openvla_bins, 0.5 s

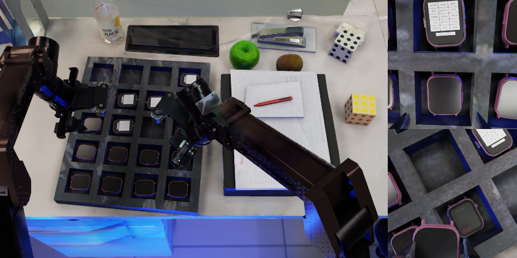R -22 18 929, -37 15 92, 54 -77 34, 38. L -260 -30 964, 29 38 88, -8 92 -38, 51. Camera 914, -1 -45 -90

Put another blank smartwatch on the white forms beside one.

128 128 128 129 128 129 81 128 128 129 128 128 128 149
